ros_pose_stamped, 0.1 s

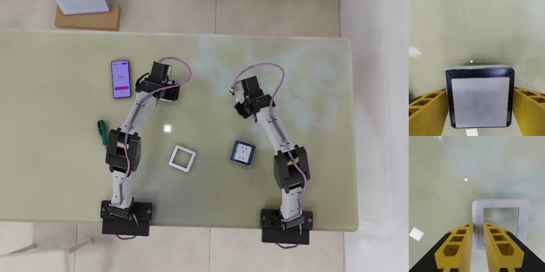R 433 -125 44, 18 17 -97, 63 -77 -2, 17. L 491 200 27, 29 -5 -95, -14 -99 1, 86. Camera 133 14 1422, 12 1 -99, 5 -100 0
right_pose: {position: {x: 0.4325, y: -0.1252, z: 0.0442}, orientation: {x: -0.935, y: -0.332, z: -0.113, w: 0.052}}
right_gripper: {position: 0.0167}
left_pose: {position: {x: 0.4911, y: 0.2001, z: 0.0267}, orientation: {x: 0.986, y: -0.071, z: 0.150, w: 0.015}}
left_gripper: {position: 0.0856}

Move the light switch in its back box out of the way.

right_pose: {position: {x: 0.4263, y: -0.1643, z: 0.0621}, orientation: {x: -0.952, y: -0.266, z: -0.146, w: 0.040}}
right_gripper: {position: 0.0000}
left_pose: {position: {x: 0.4831, y: 0.1901, z: 0.0583}, orientation: {x: 0.982, y: -0.107, z: 0.155, w: 0.020}}
left_gripper: {position: 0.0701}
